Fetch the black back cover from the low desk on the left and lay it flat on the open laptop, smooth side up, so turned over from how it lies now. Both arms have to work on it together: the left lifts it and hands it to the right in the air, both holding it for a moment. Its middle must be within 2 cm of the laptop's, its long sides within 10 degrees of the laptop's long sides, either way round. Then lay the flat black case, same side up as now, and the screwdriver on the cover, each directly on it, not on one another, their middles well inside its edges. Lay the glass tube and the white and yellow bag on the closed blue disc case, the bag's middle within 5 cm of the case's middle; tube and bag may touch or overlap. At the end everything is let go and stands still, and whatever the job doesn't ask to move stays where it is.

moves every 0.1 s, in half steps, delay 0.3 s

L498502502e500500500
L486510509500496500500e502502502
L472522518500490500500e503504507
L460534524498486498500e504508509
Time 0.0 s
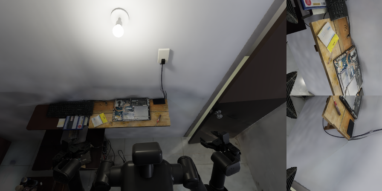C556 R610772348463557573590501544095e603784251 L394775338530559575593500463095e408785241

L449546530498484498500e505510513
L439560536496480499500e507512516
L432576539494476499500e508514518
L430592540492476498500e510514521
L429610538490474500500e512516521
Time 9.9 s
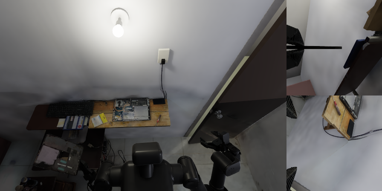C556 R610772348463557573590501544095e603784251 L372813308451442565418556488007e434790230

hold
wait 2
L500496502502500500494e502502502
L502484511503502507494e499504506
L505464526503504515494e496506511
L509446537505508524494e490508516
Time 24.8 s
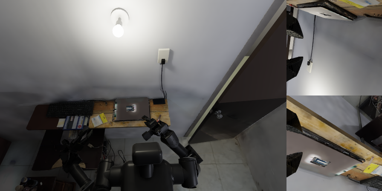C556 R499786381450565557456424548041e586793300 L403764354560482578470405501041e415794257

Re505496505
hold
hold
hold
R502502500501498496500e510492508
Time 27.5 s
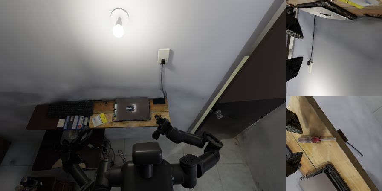C556 R534799393494575566418459539041e615762315 L403764354560482578470405501041e415794257

R499508496498500500460
R499508496498500500468
R499506496500500500486
R499504496500500500485
R499502496498500502485
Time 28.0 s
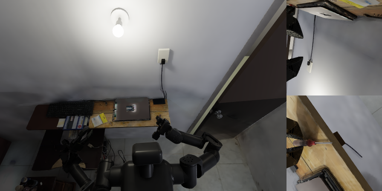C556 R534802393494575566417460539015e615763314 L403764354560482578470405501041e415794257

R499490496
R498478498
R500468502
R500466502
R500466502
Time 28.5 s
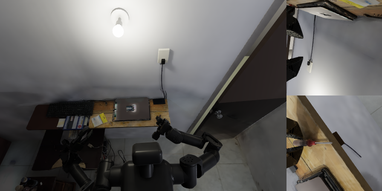C556 R534802393494576565418459540015e615762314 L403764354560482578470405501041e415794257

R500468502
R500466502e506478511
R500466500e506476511
R502476502
R502490502
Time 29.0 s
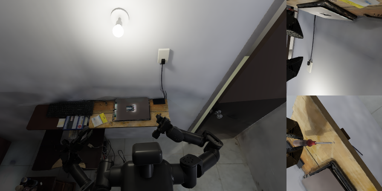C556 R534794393494576565418459540015e615760316 L403764354560482578470405501041e415794257

hold
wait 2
R492500509500498500490e495500505
R471500533502494500490e477506524
R440498561502488500490e453510547
R414494580502484500490e431508565
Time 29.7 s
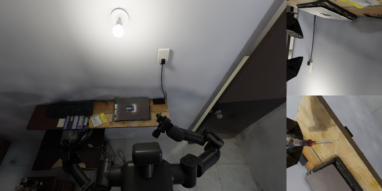C556 R534791393494575565418459540015e615757318 L403764354560482578470405501041e415794257

R394484586502482500490e414500576
R381480579502480500490e407492574
R382474565502480502490e408484566
R402476547500484500490e424482551
R435482527500490500490e448486532
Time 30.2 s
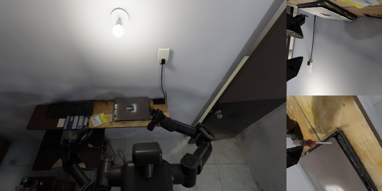C556 R516790410487575565413460529015e602758330 L403764354560482578470405501041e415794257

R467490509e477494513
R491498502
hold
hold
hold
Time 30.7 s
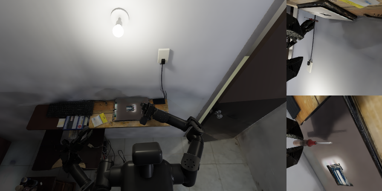C556 R500786418480575563411459521015e588756340 L403764354560482578470405501041e415794257

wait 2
R497512497
R497524497
R498522498
R500524498
R500524500
R500522498
R502520498
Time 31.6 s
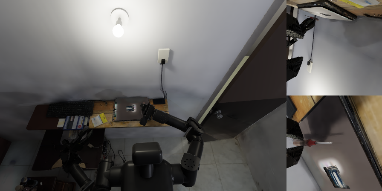C556 R499790418480575563411459520015e588757339 L403764354560482578470405501041e415794257

R500522500
R500524498
R502518498
R500514500
R502510500500500500516
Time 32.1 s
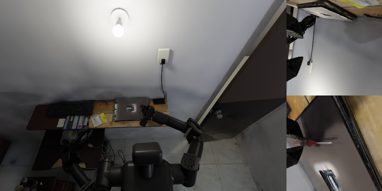C556 R499794418480575563411459520015e588759338 L403764354560482578470405501041e415794257

R502510500498500500516
R502506500498500498514
R504504499498500498507
R504494501498500498521
R502486502498500500520
